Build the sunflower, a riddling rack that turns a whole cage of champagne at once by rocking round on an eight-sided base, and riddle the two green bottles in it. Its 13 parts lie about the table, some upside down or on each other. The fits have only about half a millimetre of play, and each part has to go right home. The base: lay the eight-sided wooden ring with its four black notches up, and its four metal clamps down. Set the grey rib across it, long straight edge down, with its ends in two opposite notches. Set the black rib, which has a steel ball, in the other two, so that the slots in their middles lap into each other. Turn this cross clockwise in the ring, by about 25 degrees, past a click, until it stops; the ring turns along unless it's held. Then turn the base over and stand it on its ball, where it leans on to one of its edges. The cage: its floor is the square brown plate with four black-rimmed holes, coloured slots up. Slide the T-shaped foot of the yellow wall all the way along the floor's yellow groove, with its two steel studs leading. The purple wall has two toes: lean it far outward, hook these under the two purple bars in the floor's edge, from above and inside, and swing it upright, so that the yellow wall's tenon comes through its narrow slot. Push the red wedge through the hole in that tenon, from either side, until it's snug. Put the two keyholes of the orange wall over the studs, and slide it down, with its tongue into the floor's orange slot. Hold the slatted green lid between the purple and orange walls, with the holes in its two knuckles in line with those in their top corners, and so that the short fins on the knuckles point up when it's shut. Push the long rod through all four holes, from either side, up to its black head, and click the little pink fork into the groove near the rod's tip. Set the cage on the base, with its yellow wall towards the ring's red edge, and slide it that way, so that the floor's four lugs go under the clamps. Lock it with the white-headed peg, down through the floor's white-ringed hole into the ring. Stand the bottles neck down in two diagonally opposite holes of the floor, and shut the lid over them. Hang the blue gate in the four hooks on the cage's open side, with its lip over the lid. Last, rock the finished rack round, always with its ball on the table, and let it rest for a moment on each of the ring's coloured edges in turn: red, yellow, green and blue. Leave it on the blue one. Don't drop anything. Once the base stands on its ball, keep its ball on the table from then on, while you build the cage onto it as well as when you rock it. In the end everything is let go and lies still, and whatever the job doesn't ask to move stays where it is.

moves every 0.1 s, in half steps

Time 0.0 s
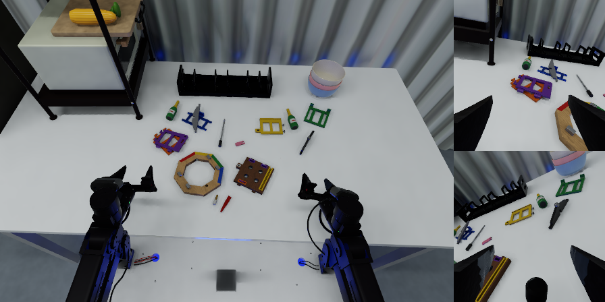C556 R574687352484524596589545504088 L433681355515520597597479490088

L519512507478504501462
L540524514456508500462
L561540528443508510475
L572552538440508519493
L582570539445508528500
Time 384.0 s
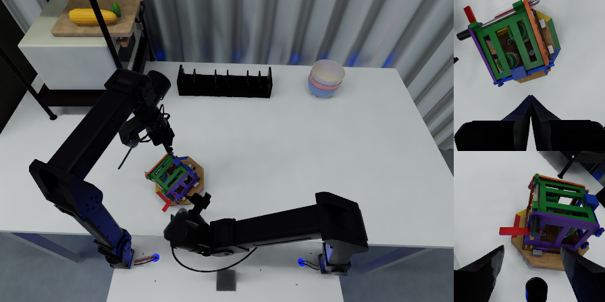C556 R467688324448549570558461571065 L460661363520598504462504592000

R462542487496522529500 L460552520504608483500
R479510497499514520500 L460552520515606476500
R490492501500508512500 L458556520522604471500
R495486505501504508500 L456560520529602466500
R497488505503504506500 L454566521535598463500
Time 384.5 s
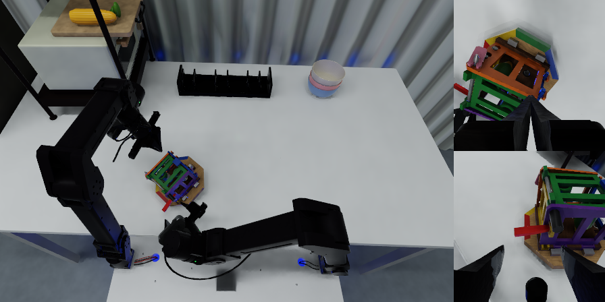C556 R463693323448546572566468568065 L450676366539592491536494593000

R499488504503504504500 L462586518538584466500
R499488504 L468604515538570470500
R498492502 L484594512528542482500
L493576511519520493500
L501538510512506498500
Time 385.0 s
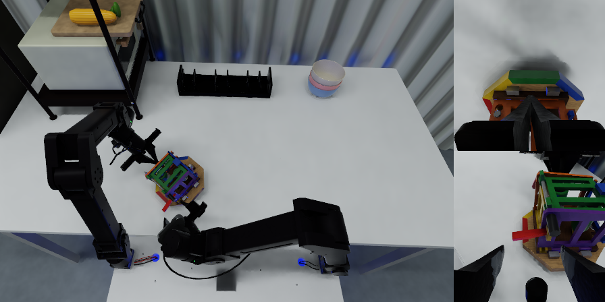C556 R463691324449545573568468567065 L445696367549586490563472572000

L499512510508502499500
L499498508
L499498504
L499498504
L499498504
L499498504
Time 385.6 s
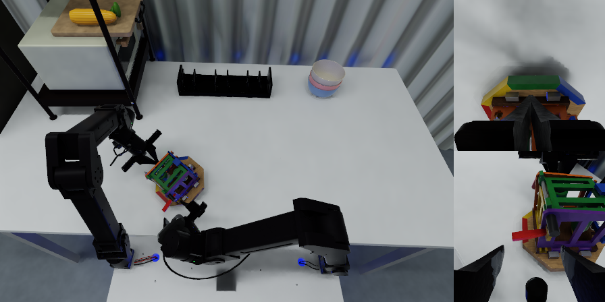C556 R463691323449545573568468566065 L445697367550586492564470571000

L501498504
L500498502
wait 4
R493506509
R488510518
R489510520
R488506516
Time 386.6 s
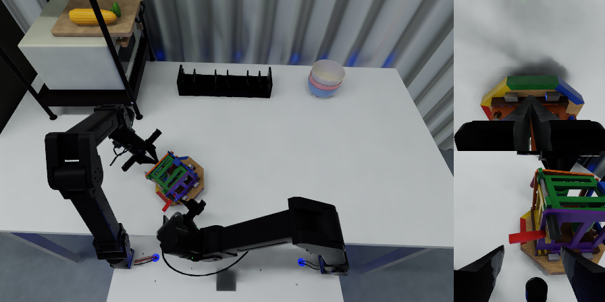C556 R462693326450545574568467566065 L445697368550586492564470571000

R488504512500496502500
R488506512
R491504509
R491506507
R489504510
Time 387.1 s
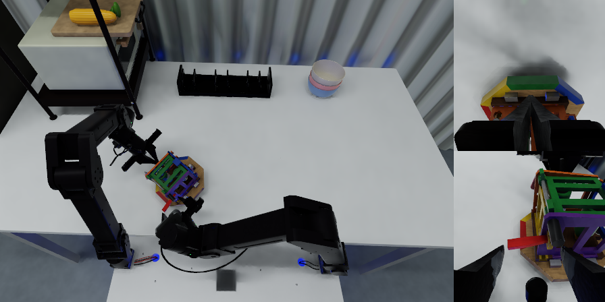C556 R460694328449544574568467566065 L445697368550586492564470571000

R489506510
R493502505
R494500501
R496498501
hold
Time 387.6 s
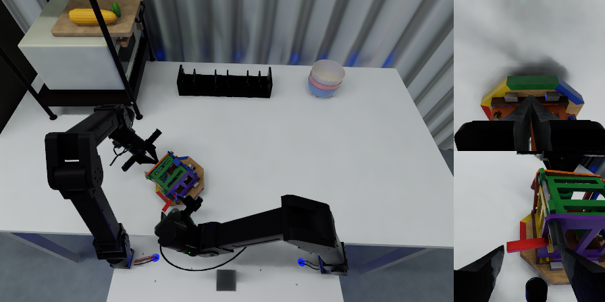C556 R459695329449544574568467566065 L445697368550586492564470571000

hold
hold
hold
hold
hold
R500500500500500500494
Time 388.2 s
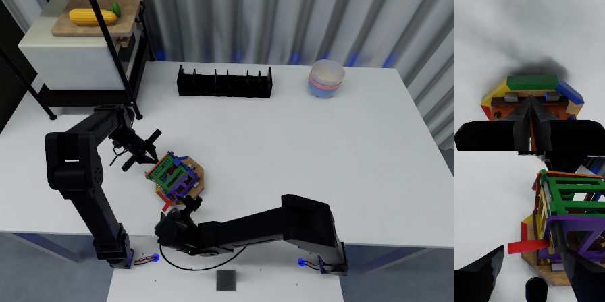C556 R459695329448544573567468567064 L445697368550586492564470571000

R500500500502500500494
R500500500500500500487
R500500500500500500487
R502502500500500498487
R502502502500502498487
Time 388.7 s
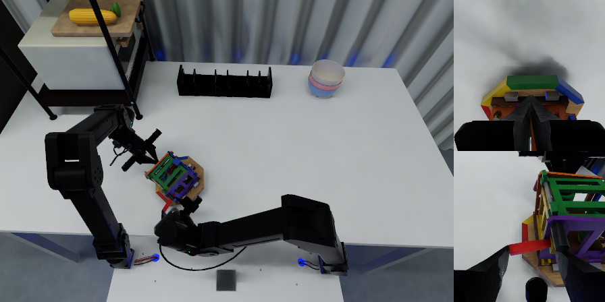C556 R459694329448544573567468567053 L445697368550586492564470571000

R502502502502502498494
R502502500502500498494
R502502500502500498494
R502502500502500500504
hold
hold
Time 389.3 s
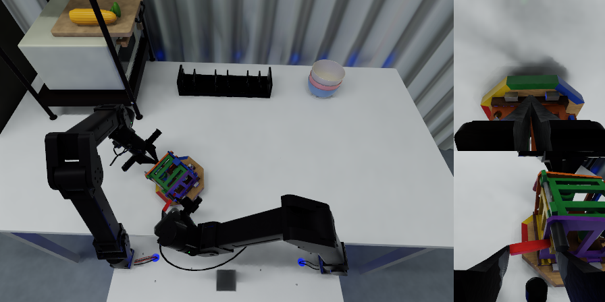C556 R459694329448544573567468567053 L445697368550586492564470571000

hold
hold
R500500500496500503490
R500498500493500505490
R500498500489500508490
